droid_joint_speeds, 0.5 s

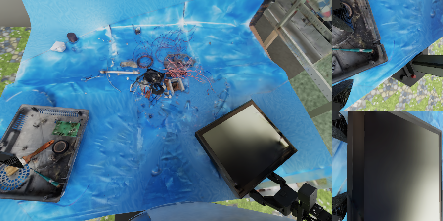R joints 57 -12 -30 -96 -3 -12 45, 96 -405 12, 61 29 -74, 43 -90 0, 92. L joints 51 79 19 -72 4 -59 -69, 158 480 137, -26 -45 -85, -87 49 0, 92. Camera 148 42 679, 40 -12 -91, -9 -99 9

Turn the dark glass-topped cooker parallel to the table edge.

[0.12, -0.05, 0.19, -0.16, -0.08, 0.10, -0.30, 0.00, 0.00, 0.00, 0.00, 0.00, 0.00, 0.00, 0.00, 0.00]
